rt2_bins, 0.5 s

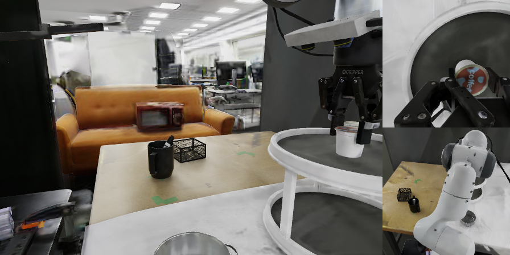R 692 -92 225, 2 1 -100, 3 100 1, 50. Camera 320 -398 331, 28 93 -23, 96 -28 0

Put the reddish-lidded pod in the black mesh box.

0 128 128 141 128 129 128 228
